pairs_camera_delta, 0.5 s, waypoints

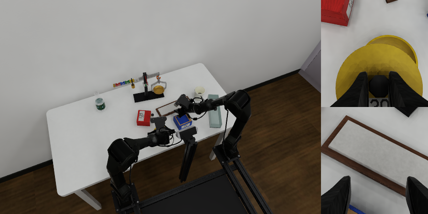R 113 9 1331, -48 2 88, 61 -71 35, 48. L -1 136 1203, -6 -2 100, 99 -12 6, 18. Camera 1181, 0 -58 -81

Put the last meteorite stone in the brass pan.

R: position x=+50 y=-30 z=+27 rotation rx=+5.4 ry=+1.2 rz=+17.6 grip=-1 | L: position x=+12 y=-6 z=+46 rotation rx=-1.3 ry=+0.0 rz=+1.7 grip=-14
